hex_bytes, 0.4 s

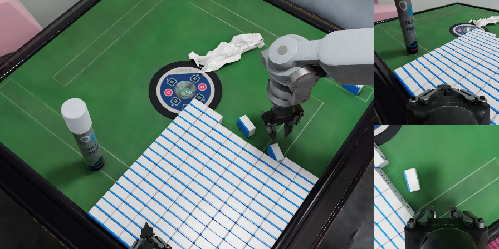R 225 953 531, 11 99 0, 94 -11 31, 30. L -88 946 305, -13 59 80, 99 0 17, 0. Camera 987, 0 86 51, 100 0 0

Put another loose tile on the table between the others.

8217197EF8FF9F981CB61800800800800800800FFF
